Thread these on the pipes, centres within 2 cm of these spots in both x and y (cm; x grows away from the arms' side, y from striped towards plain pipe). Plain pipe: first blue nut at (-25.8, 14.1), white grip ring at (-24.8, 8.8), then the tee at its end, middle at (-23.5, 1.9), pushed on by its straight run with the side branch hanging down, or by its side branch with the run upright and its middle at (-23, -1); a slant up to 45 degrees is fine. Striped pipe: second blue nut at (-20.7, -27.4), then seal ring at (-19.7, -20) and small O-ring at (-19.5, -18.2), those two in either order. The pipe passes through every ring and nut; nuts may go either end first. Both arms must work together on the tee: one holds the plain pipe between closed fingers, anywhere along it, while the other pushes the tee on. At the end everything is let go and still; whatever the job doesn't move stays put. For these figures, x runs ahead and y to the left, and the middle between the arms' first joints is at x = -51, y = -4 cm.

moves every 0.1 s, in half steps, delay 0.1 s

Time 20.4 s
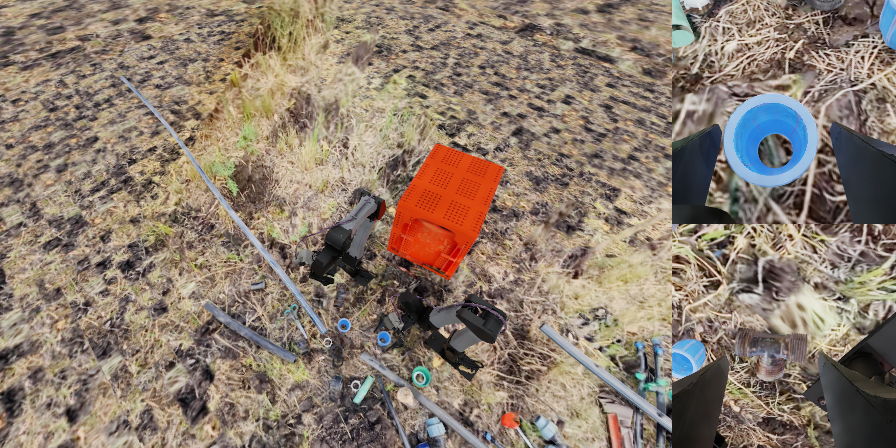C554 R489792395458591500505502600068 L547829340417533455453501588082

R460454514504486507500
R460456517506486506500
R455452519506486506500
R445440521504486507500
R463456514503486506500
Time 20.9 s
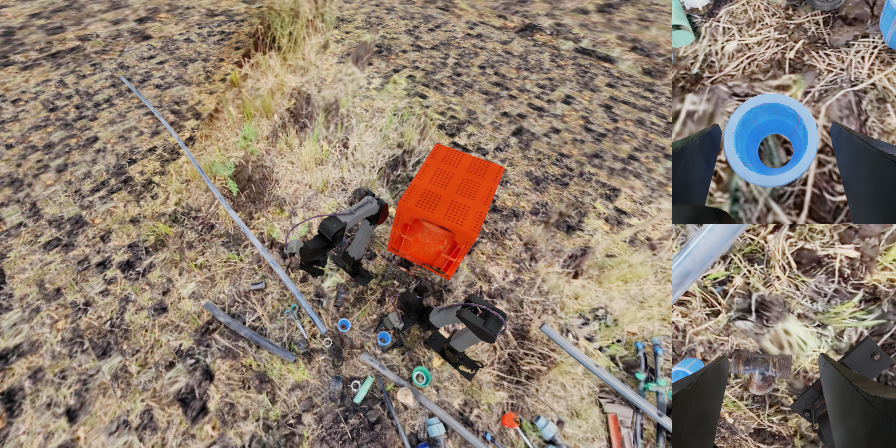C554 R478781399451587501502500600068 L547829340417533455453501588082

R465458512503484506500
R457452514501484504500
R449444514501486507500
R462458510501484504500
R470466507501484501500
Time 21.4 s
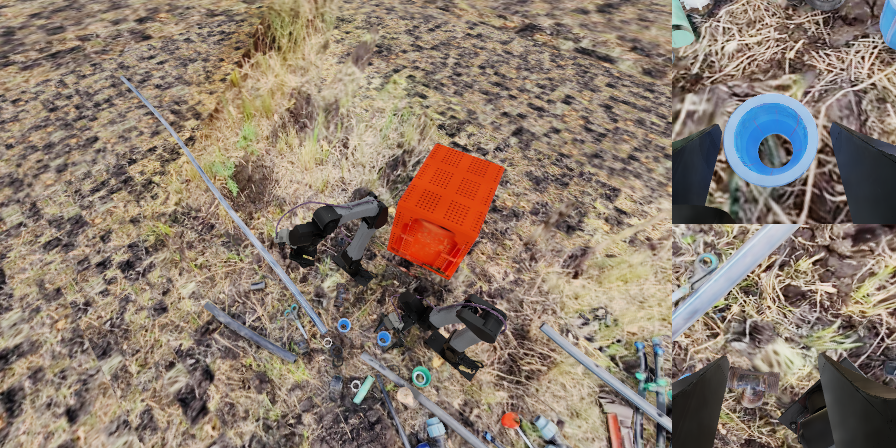C554 R469771403446584500499499600068 L547829340417533455453501588082

R472468505501486501500
R472470503500488503500
R477476503499490501500
R482480501499490501500
R484482501499490501500
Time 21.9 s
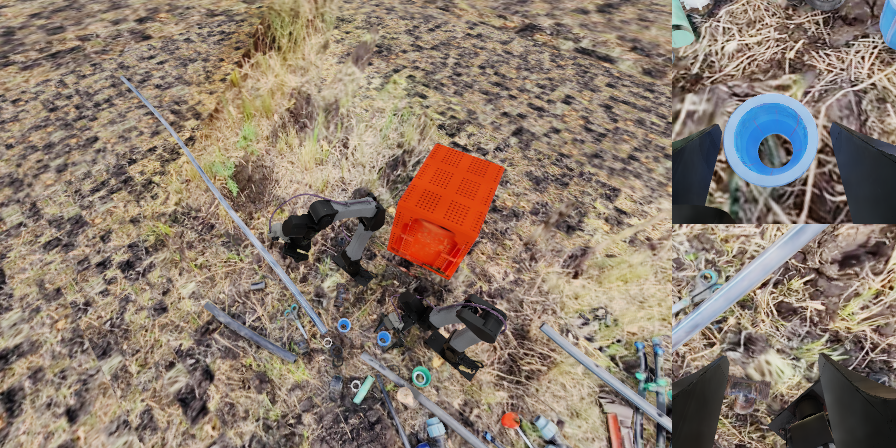C554 R463765405444583499495498600068 L547829340417533455453501588082

R486484500499492501500
R487486498497492500500
R487488498497492500500
R487488498497492500500
R490490496499494499500
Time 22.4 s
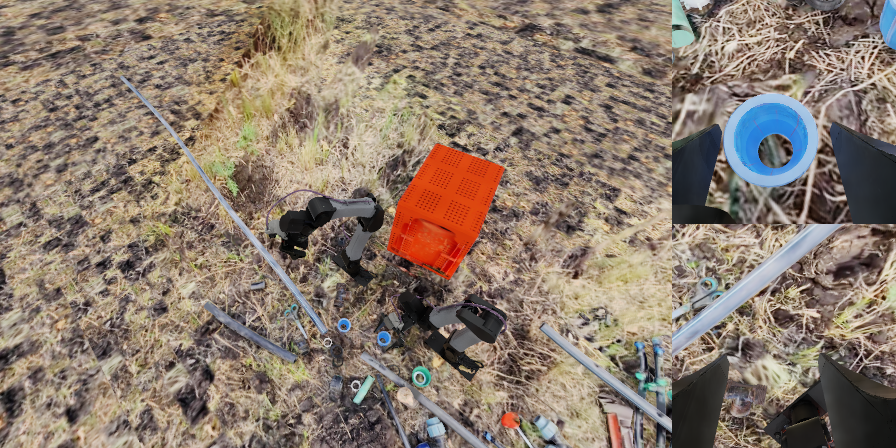C554 R461762406442582498494498600068 L547829340417533455453501588082

R494494494499494499500
R496498496499494499500
R497498494497494500500
R497498494
R497498494
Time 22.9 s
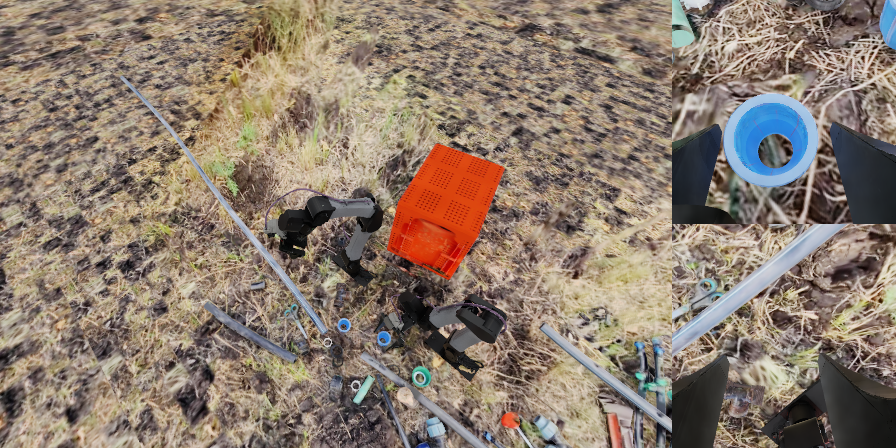C554 R460762406443582499493497600068 L547829340417533455453501588082

R499498496
R497498497
R497498497
R497498497
hold
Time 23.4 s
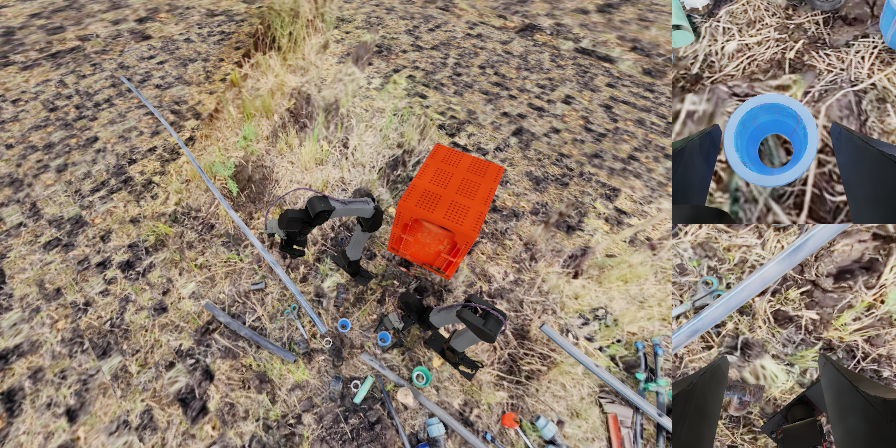C554 R460762406443582497491498600068 L547829340417533455453501588082

hold
hold
hold
hold
L500498500500500500460
L500500500500500500460
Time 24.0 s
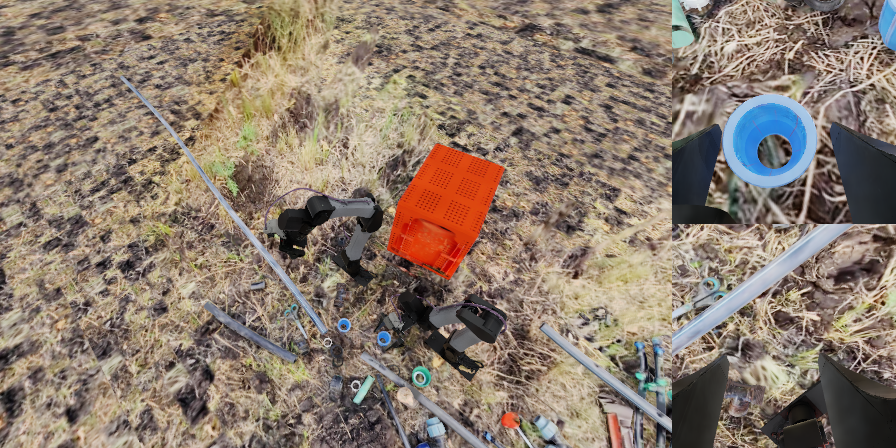C554 R460762406443582496491498600068 L546829340417533455453501588064

L500500500500500500460
L501500499500500500460
L501500499500500500460
L501500499500500500460
L494480503499502496490
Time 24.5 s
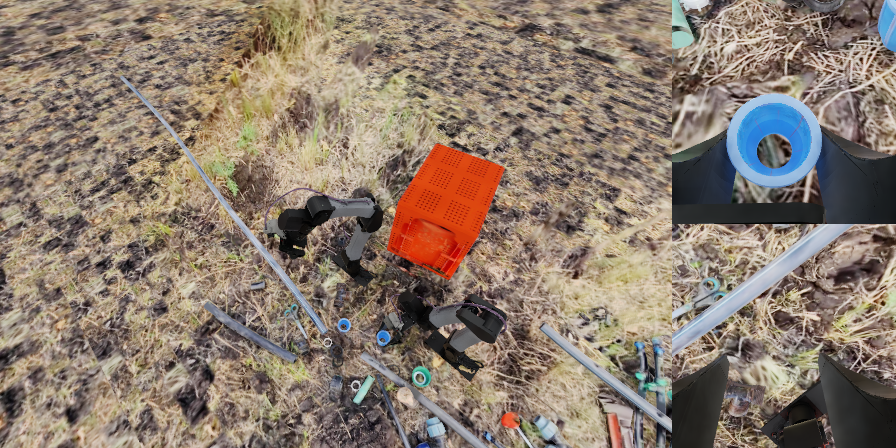C554 R460762406443582496491498600068 L546829340417532455453501588052

L487462504497502491490
L469448511496506484490
L452446514495506480490
L443456514490510470490
L439466512489514463490
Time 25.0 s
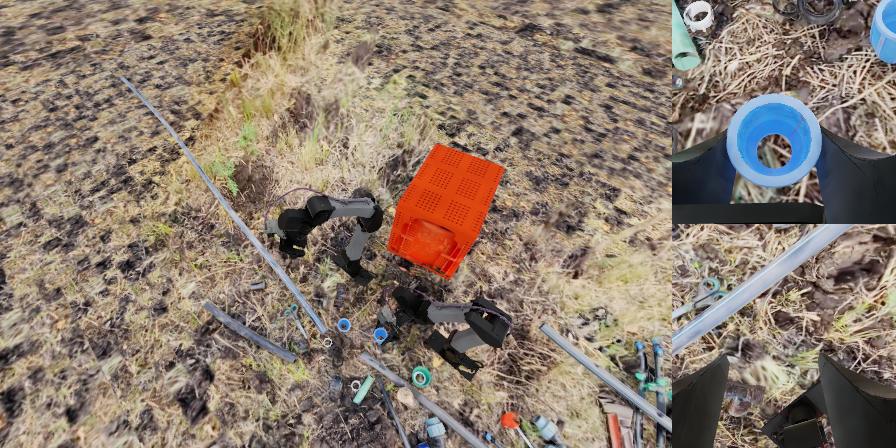C554 R460762406443582496491498600068 L541820341421540453454513588052

L438474508486516457490
L439476507483520455490
L442472504483522455490
L443470499483522455490
L448472495485524456490
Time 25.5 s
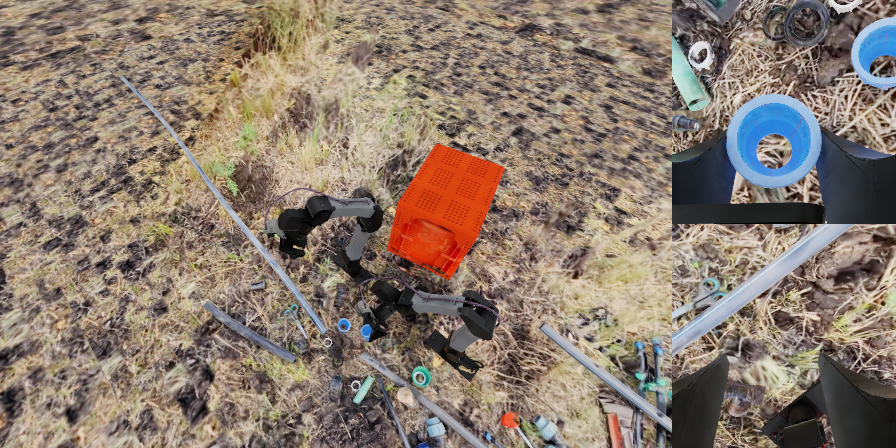C554 R460762406443582496491498600068 L529813341433557453469536588052

L449474491486524455490
L453474487486526455490
L455474485488526456490
L456474481489526455490
L458474480489526455490
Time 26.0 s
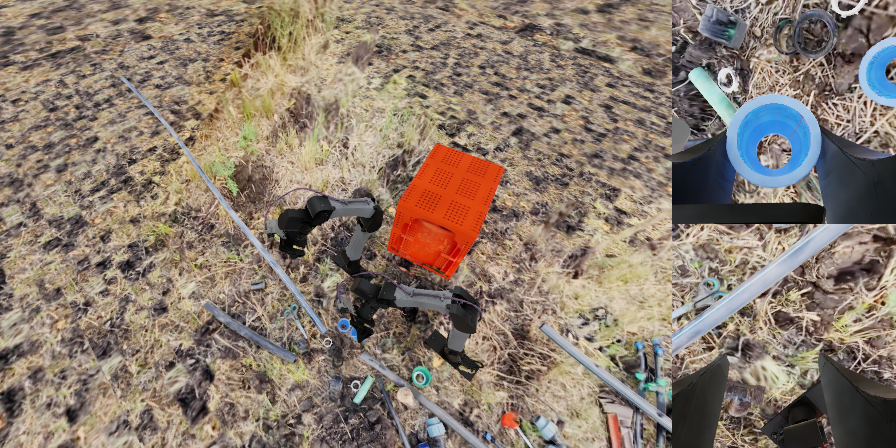C554 R460762406443582496491498600068 L520806337447571454494551586052

L456474476490528456490
L458474474490528456490
L463476471492526457490
L468480473493526462490
L479488473495522469490
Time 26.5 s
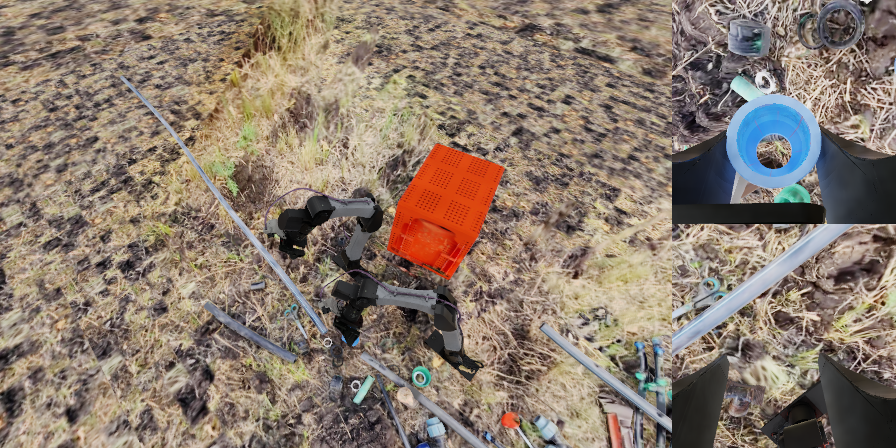C554 R460762406443582496491498600068 L513800331463581454522556580052

L489492474497518475490
L496498482499512482490
L503504486500508489490
L510508487501504493490
L514510486503502494490
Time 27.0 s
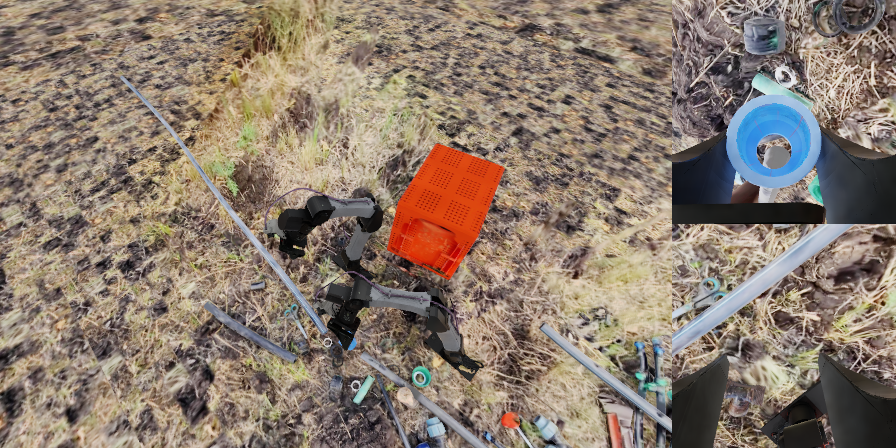C554 R460762406443582496491498600068 L512797328467583454533555576052

L516510487503502494490
L520506486
L523500486
L524496485
L520492486
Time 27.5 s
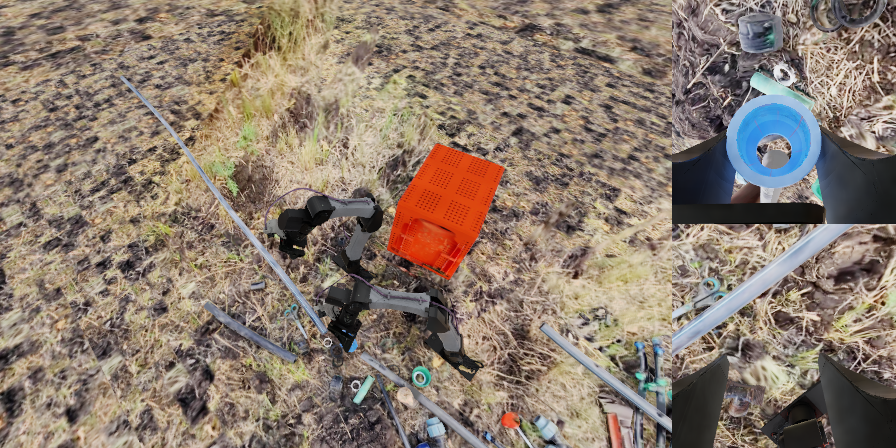C554 R460762406443582496491498600068 L514800327470583454536555576052

L516490490
L514494492
L513494493
L513494493
L513494493
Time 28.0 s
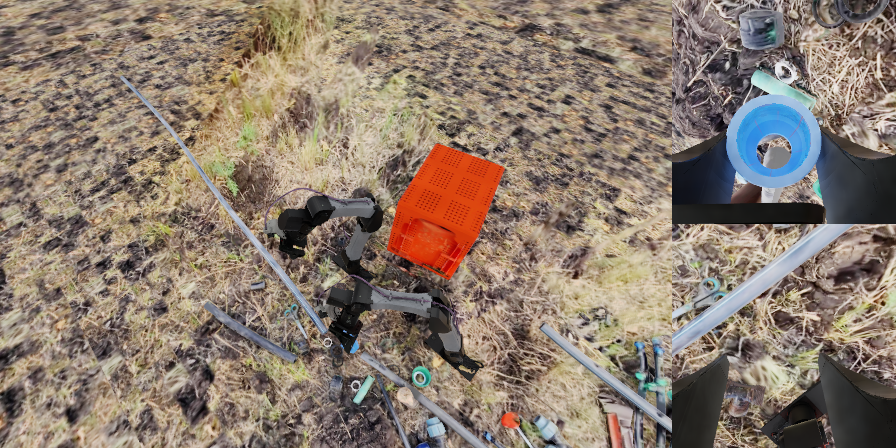C554 R460762406443582496491498600068 L514800326469584454536555576052

L511494494
L506496497
hold
hold
hold
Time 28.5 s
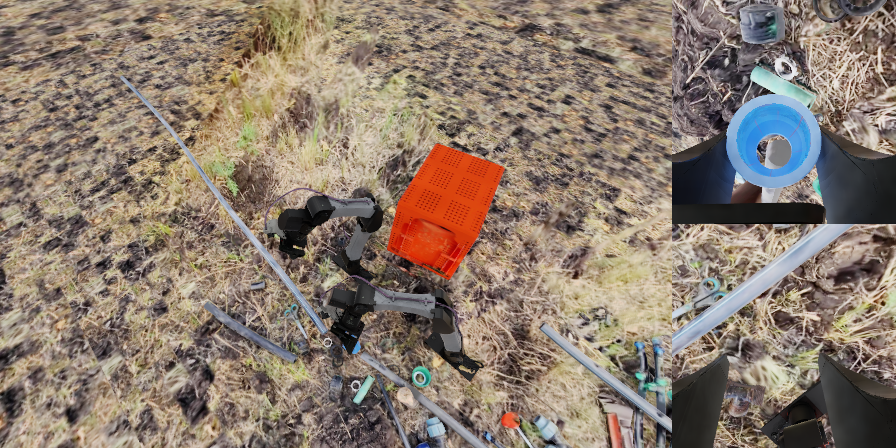C554 R460762406443582496491498600068 L516799326469584456535554577052

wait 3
L507502496503494503490
L513502490504492504490
L517500489506490506490
L513494493504490507490
L511496494503492506490
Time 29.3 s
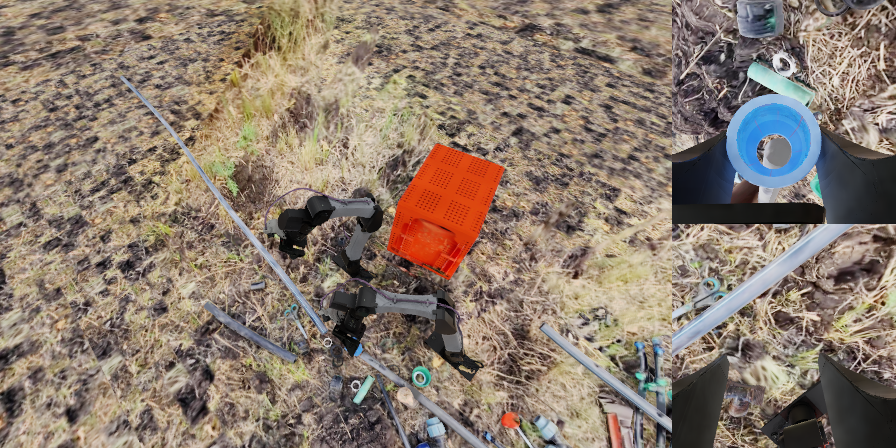C554 R460762406443582496491498600068 L518799324470584456532553578052

L511498494503494503490
L510500496
L506502497
L506504500
L503504500
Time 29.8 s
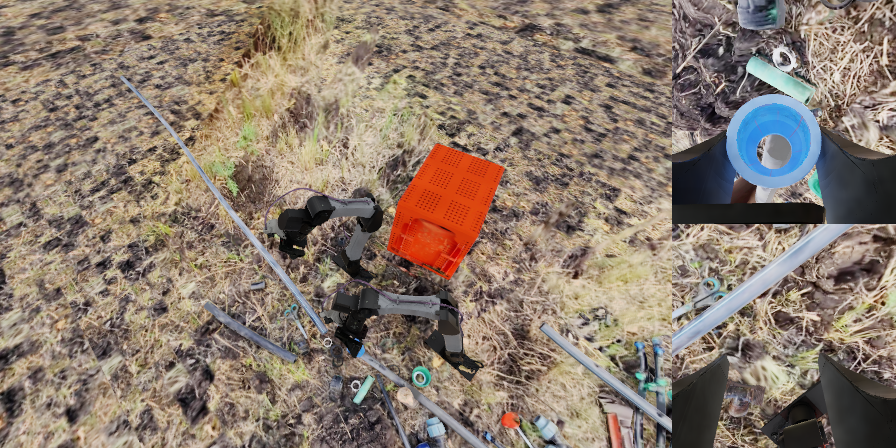C554 R460762406443582496491498600068 L519800323470585456531552579052

hold
hold
hold
hold
L503502503
L504506501501498504490
